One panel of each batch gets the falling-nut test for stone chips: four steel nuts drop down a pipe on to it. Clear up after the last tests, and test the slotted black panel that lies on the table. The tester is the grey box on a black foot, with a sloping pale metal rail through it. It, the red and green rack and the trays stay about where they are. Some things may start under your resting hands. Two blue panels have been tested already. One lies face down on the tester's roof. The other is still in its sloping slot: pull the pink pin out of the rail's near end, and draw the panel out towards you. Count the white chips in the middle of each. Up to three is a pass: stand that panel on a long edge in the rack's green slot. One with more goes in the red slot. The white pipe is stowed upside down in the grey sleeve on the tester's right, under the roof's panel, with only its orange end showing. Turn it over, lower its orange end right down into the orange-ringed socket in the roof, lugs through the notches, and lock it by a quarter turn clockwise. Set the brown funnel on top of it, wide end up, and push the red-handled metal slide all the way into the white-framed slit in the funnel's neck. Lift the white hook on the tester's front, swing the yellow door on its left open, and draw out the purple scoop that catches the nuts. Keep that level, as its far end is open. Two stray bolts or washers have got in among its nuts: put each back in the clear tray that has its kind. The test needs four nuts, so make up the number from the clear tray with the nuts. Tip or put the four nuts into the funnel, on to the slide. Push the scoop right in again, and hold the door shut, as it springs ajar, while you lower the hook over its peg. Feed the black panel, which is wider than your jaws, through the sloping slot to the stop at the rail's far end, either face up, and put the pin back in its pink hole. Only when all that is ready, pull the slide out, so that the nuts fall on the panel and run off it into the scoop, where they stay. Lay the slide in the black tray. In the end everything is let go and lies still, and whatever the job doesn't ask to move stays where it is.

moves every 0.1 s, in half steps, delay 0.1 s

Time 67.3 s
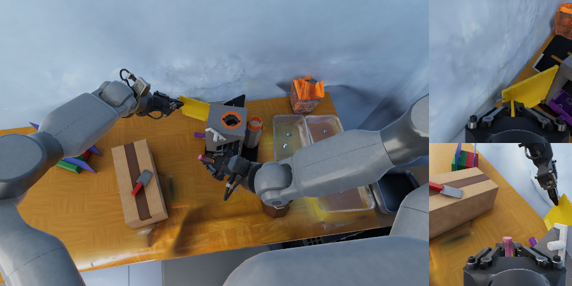C563 R486709342441565547540473588015e595595306 L468710395554571545565499424008e404613289

R510508505e512514499
R502500504e508510499
R502500504
R502500504
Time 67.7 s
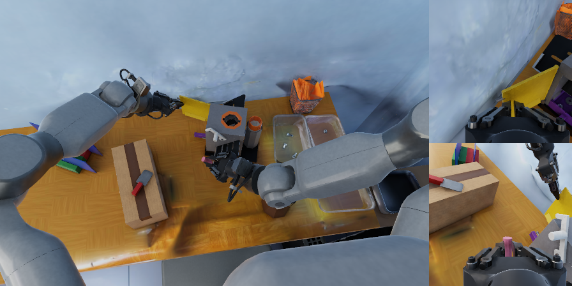C563 R488711341441566547540474588015e597598306 L468710395554571545565499424008e404613289

R502498504
R501498506
R501498506
R501498506
R502498504
R502498504
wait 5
R502500502
R504502502500500496490
R504502500
R502502500
R502504498
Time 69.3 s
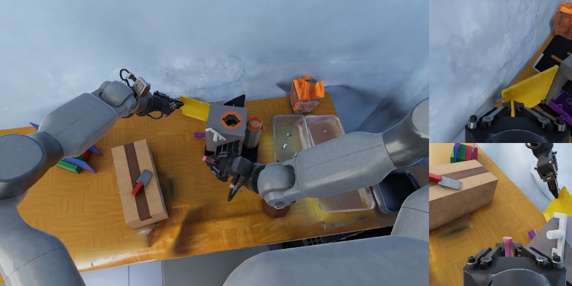C563 R489711342442566547540473587015e597597306 L468710395554571545565499424008e404613289

R504506498
R504506498
R506508497
R506510497
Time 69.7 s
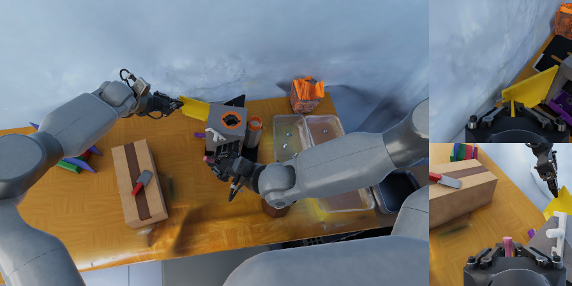C563 R490712342442566547540472587015e597597306 L468710395554571545565499424008e404613289

R506510497
R506510497
R508510497
R510512497
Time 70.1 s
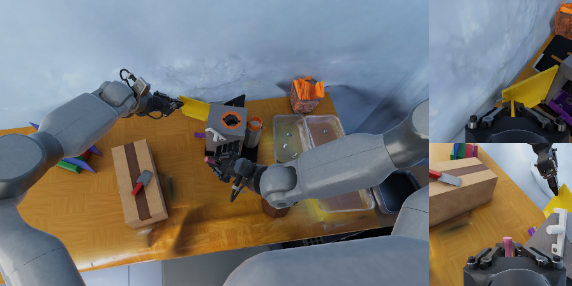C563 R490713342442566547540472587015e597598306 L468710395554571545565499424008e404613289

R512514497
R514518495
R518520496
R520524496
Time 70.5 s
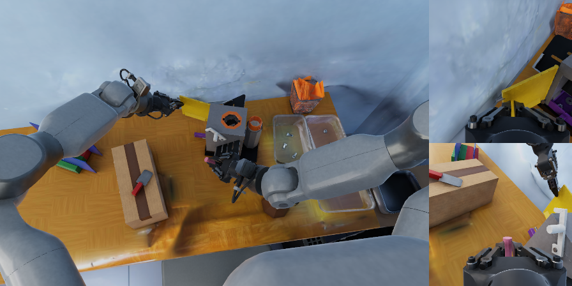C563 R490713342441565547540472588015e598599305 L468710395554571545565499424008e404613289

R524526496
R514514499
R506506501
R504504500
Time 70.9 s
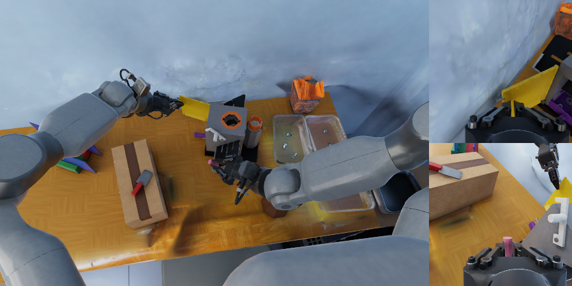C563 R493716341442566547540473588015e599599305 L468710395554571545565499424008e404613289

R504504500
R502504500
R502504500
R502502500
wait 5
R502502500500500500519
R502502502500500500519
R502502500498500500516
R498500498498500500505
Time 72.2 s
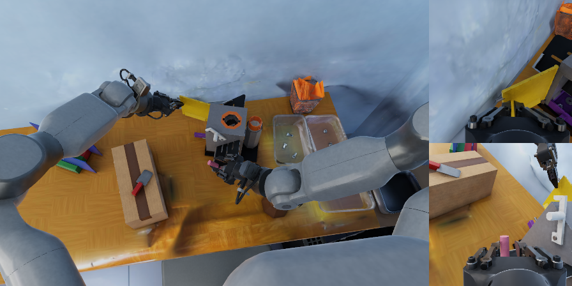C563 R494716341442567547540473587030e599600305 L468710395554571545565499424008e404613289

R496498498
R494496499
R494496497
R496498498
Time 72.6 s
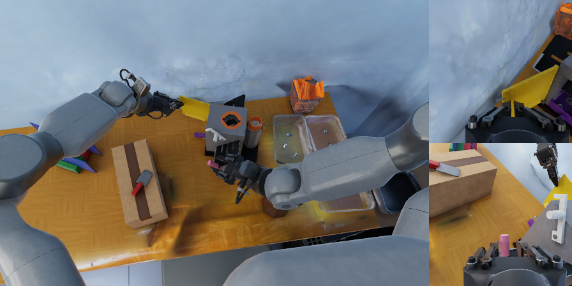C563 R494717341443567547540473587033e599600305 L468710395554571545565499424008e404613289

R496498498
R496498498
R496498498
R496498498
R496498498
R496498498
R496498498
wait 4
R511486491500500500523 L498498482500500500540
R522474482500500500523 L493498463500500500540
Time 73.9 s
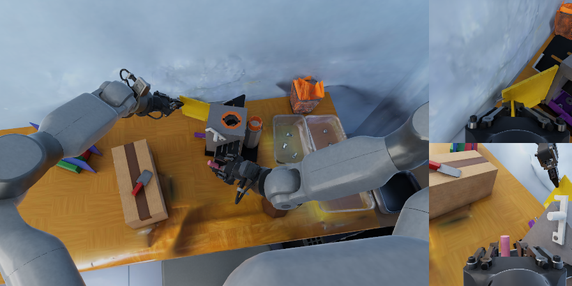C563 R494716341442567547540473588036e600599304 L468710394554571545565499424013e402612288

R541454490499496494516 L495474441510508497540
R552440501495494488500 L500452430519514494525
R558418546494490475500 L502434416523520488513
R559412574491484467500 L507422406528524484505
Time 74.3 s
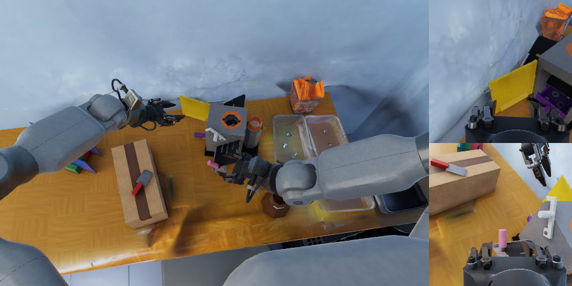C563 R502708337446574540533475591055e606589297 L466704383559565548560504420059e392608278

R565408606491484465500e484412452 L503418404530524485500
R570422609487486463500e458428476 L505416404532524485500
R574452609479494466500 L505416406530524485500e439512398
R576476609475500468500 L502418408529524487500e447520399
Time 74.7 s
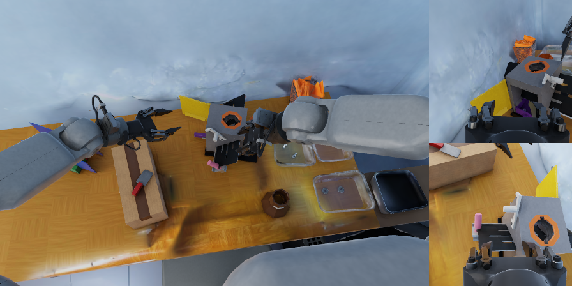C563 R515695352462590523516482597055e602574289 L466688363573547549547517413062e379606260

R574502595474504474500 L503424424527520486500
R565514578476504478500 L506434434523518488500
R551518555482504482500e422508539 L504454452517512492500
R536514543489504487500e433506530 L501466468511508495500
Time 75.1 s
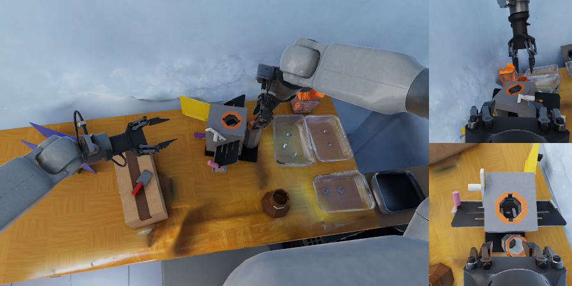C563 R527694368478597505515498599055e587572296 L466674348583532545536530412062e371610244

R520510522495502491500 L501482484506506499500
R509506511 L500492496
R502504500
R504504500
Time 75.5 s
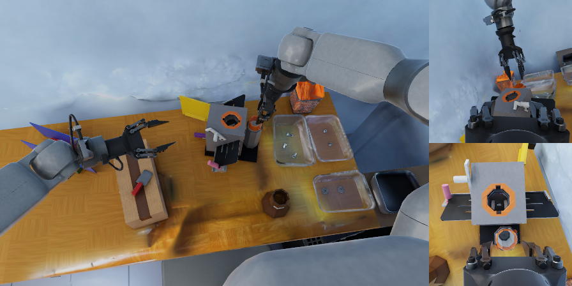C563 R530695372482598502516501599055e580572299 L466671345585529543534532412062e370611240

R504504500
R504504500
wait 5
R498514502
R496528502
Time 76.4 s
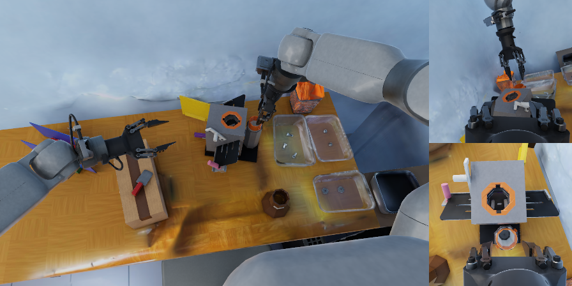C563 R531696372483598502517501599055e579573300 L466671345585529543534533412062e370610240

R492540499
R488542499
R490536501
R490530499
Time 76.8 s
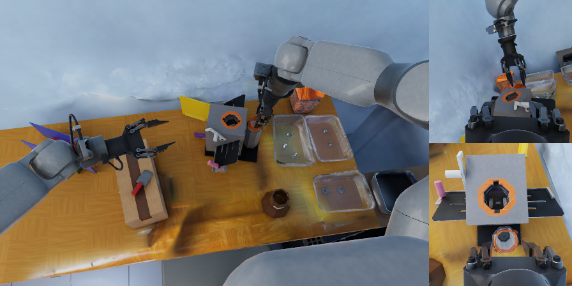C563 R530704373483598502517501599055e579576302 L466671345585529543534533412062e370610240

R492516501
R494506499
R496498502
R496498500
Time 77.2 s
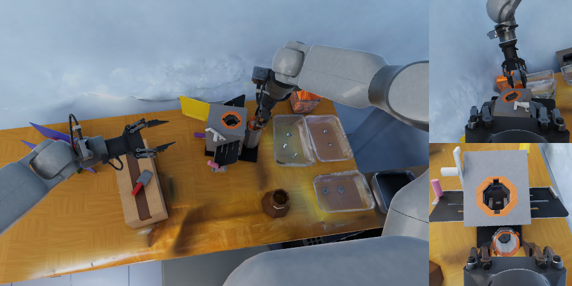C563 R529707373483598502517501599055e578578304 L466671345585529543534533412062e370610240

R496498500
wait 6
R500500500500500500460
R500500500500500500460
R500500500500500500460
R500500500500500500460
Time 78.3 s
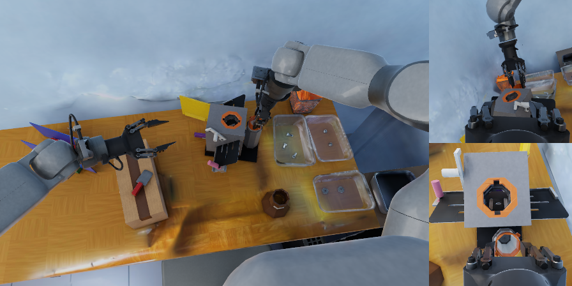C563 R529706373482598502517501599044e578578304 L466671345585529543534533412062e370610240

R500500500500500500460
R500500500500500500460
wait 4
R500478500
R500456500
R500422502
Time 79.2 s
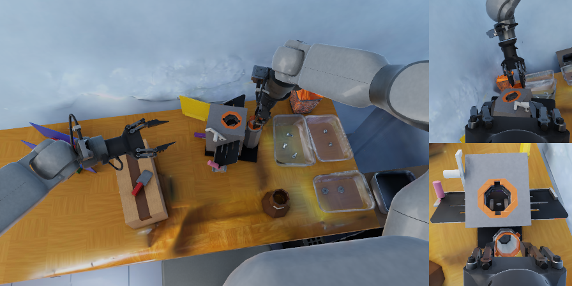C563 R529704373482598502517501599044e578577303 L466671345585529543534533412062e370610240

R502404502
R500390504
R502388504
R506386497502498504490
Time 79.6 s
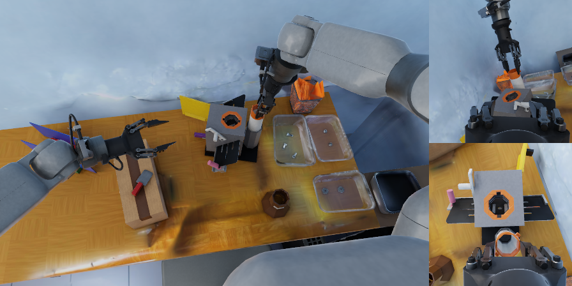C563 R529686372482598501517502599044e579568297 L466671345585529543534533412062e370610240

R511386491501498508490
R511402465495496528490
R511418447494494546490e608494442
R461432462495500558490e604518461
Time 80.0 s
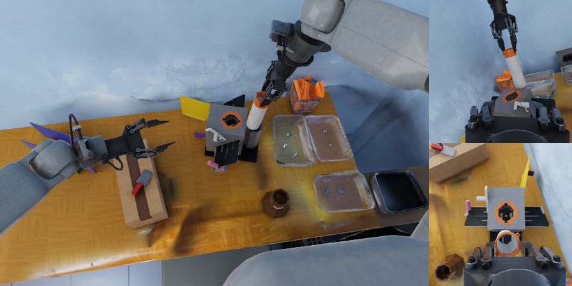C563 R529665367469595499512505599044e586562288 L466671345585529543534533412062e370610240

R409436488498506560490
R385458483498502560490
R392482470499500558490
R414512456497498552490
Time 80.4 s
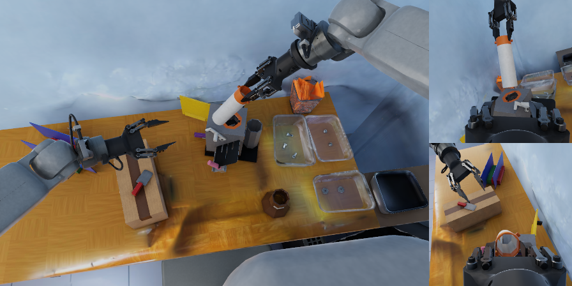C563 R511653363433574499510510599044e602569285 L466671345585529543534533412062e370610240

R429526447496496546490e565584514
R452530457495496534490e549572515
R467524467496498526490
R485512485499500512490
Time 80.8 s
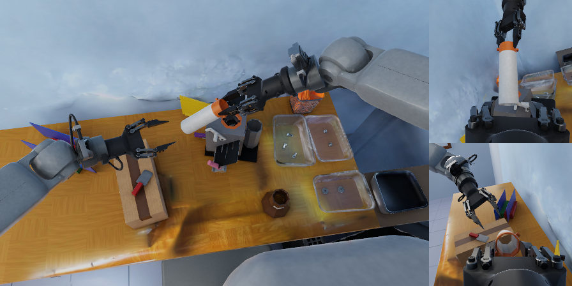C563 R498657356415552497504512599044e612581287 L466671345585529543534533412062e370610240

R497508492
hold
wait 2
L515502509504496500500
L530506519508494499500
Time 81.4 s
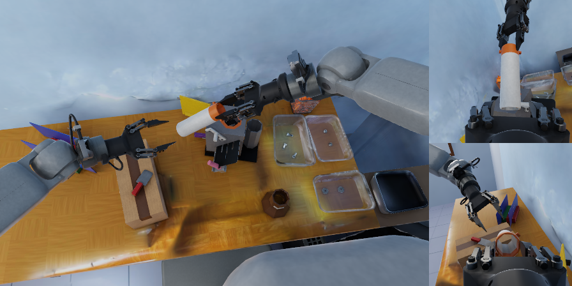C563 R497658354413550496503513599044e613583287 L466671346585529545535533412062e370610241

L549516519
L554520521
L548516523
L538514520
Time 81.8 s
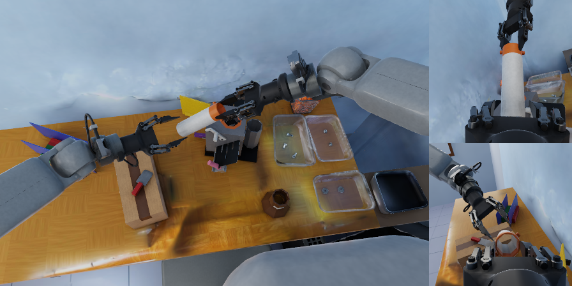C563 R497658354413550496503513599044e613583287 L475673350584527547536536414062e372610248

L519510512
L506506505
L500504502
hold
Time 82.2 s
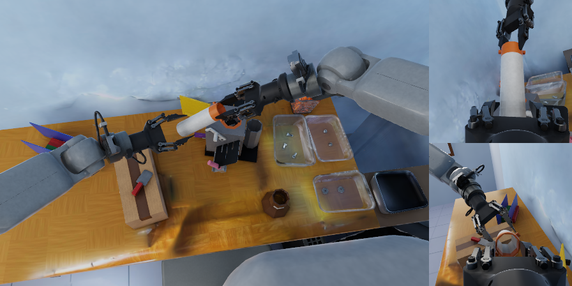C563 R497658354413550496503513599044e613583287 L478674352584527547536536414062e374610253

hold
hold
L502502500500498500460
L502500500500500500460
L502502498500500500460
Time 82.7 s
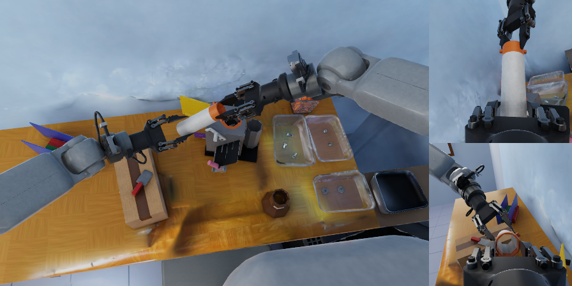C563 R497658354413549497503513599044e613583287 L478674352584527547537536414048e374610253

L500500500500500500460
L500500500500500500460
L500500500500500500460
hold
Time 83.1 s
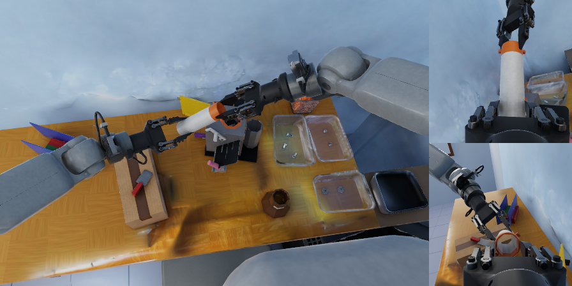C563 R497658354413550497503513599044e613583287 L479674352584527547537536414044e374610253

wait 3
R500500500500500500514
R500500500500500500514
R500500500500500500513
R500500500500500500505
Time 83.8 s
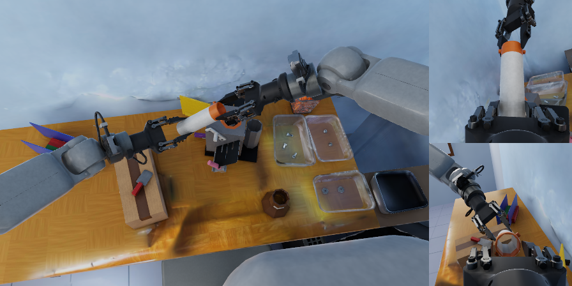C563 R497658354413550497503513599054e613583287 L479674352584527547537536414044e374610253

hold
hold
hold
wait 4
R520488500500500500518 L504498502503502510490
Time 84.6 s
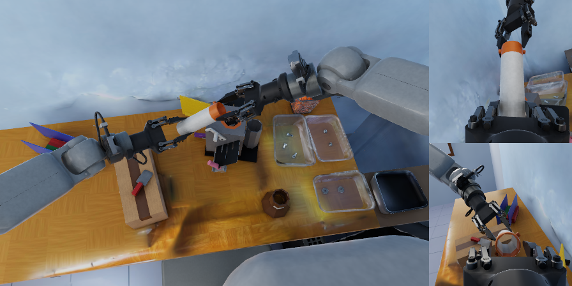C563 R497658354413550497503513599057e614584287 L479674352584527547537536414044e374609253

R538478501500500500518 L510498505506504519490
R566492498505514507513 L521486510513508531490
R585512492511526513500 L525486512516510540490
R595542471514538521500 L531478515522512546490
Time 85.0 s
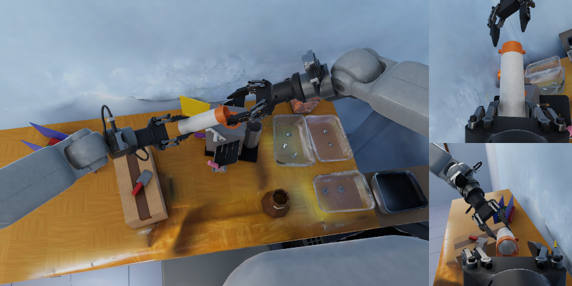C563 R506657354412548503508510599074e621587279 L481675353579539546527546415044e376605255

R595554467518546526500 L531480515521512550490
R593564450516544528500e618716312 L533478515521514550490
R583554451514538527500e572790288 L531480515521514550490
R553528473510530523500 L519488510513508529490
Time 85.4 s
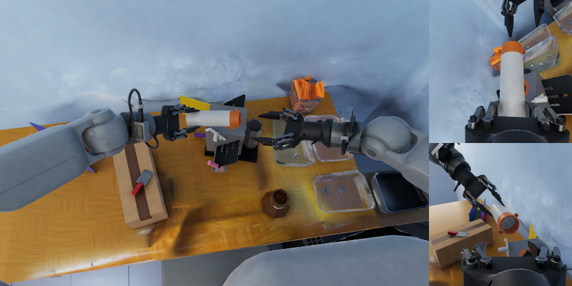C563 R526670347412536532534500594075e642614251 L486672357565559548500563422044e384593261

R555538467510530521500e478708325 L521488508513508531490e532466521
R569560448510530519500 L519492514518508546490e551452531
R575586431503526514500 L539474514521514550490
R569596424497520508500 L533478515521514550490
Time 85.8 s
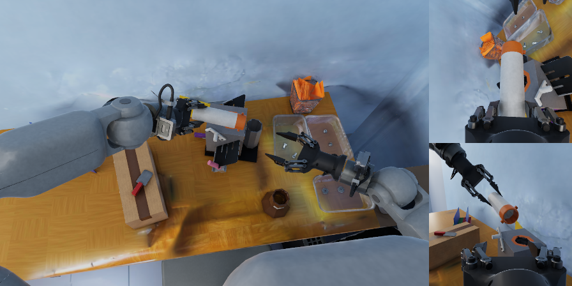C563 R538681338416523550550497586075e641650218 L491671359549570551476568430044e394583267

R560598419494512501500 L530480519521512552490
R554602415492508497500 L528482519521512552490
R554602417494508495500 L528482521523512552490
R554602415492506495500 L524482520521512552490
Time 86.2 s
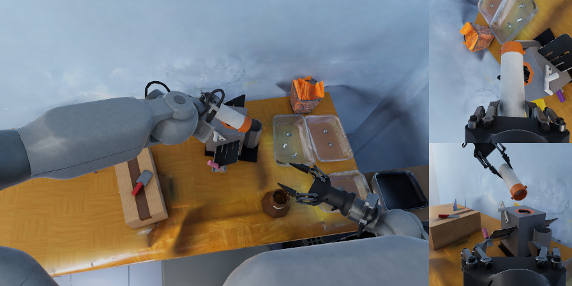C563 R549699322420523555556498583075e633653195 L497668362526576559445562444044e414569274

R547594422492506495500 L526482518521512552490
R542582434494506495500 L526478524523512552490e611472516
R529560450494504497500 L526480522521512552490e607488518
R521544464 L530482521521510550490
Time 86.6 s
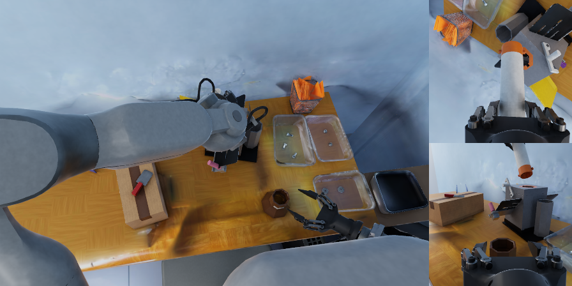C563 R557715308422527557558499581075e628651184 L501666366503572569420543458044e437561279

R512522481e487504485 L532482519521512552490
R507512493e491506491 L535486517519512550490e500608586
L535492515516510542490e490628589
L533496513514510539490
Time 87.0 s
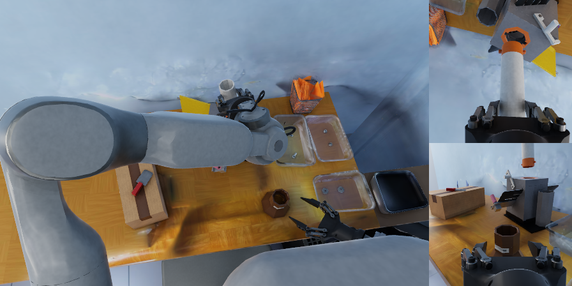C563 R559719305422528556559500581075e626651182 L506662370484557580406514471044e446572289

L523508508510516523490
L516520501503522508490
L500518500502524504490
L496518500500524502490
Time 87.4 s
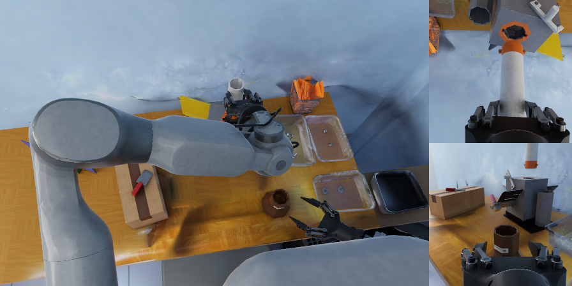C563 R559719305423528557559500581075e626651182 L511663372487549586401502484044e442586297

L496520498500526502490e438526498
L498518498500526502490e434532498
L499522494498522500490
L500516498500520500490
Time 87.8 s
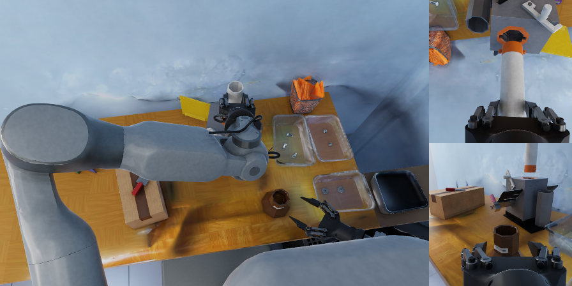C563 R559719305423528557559500581075e626651182 L510667372502549587400501502044e431589296

L498510500500510500490
L496506500e486514501
Le492512501
hold
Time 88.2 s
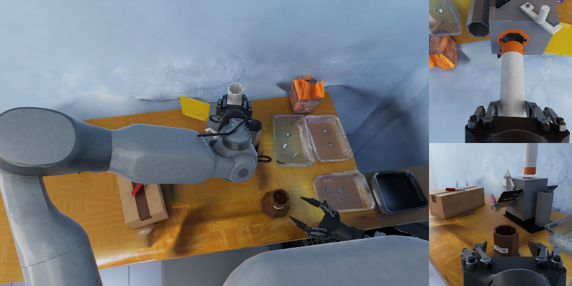C563 R559719305423528557559500581075e626651182 L510668372508549587400501509044e427591295

hold
hold
L498502500498502500490
L498508502496502500490
L496510504494502497490
